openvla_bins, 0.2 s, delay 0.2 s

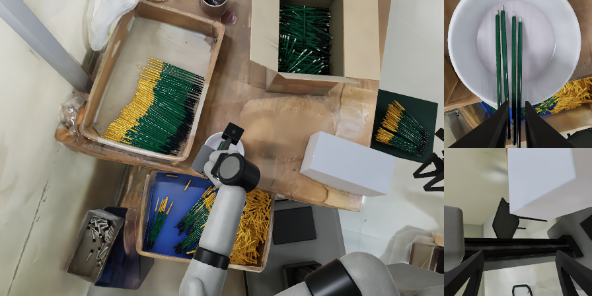R 527 85 858, -83 44 33, 17 -37 91, 69. L -16 52 869, -1 12 99, 88 47 -4, 16. Camera 940, 6 -16 -98

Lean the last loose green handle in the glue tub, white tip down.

128 128 128 128 128 128 198 128 127 120 128 128 128 46
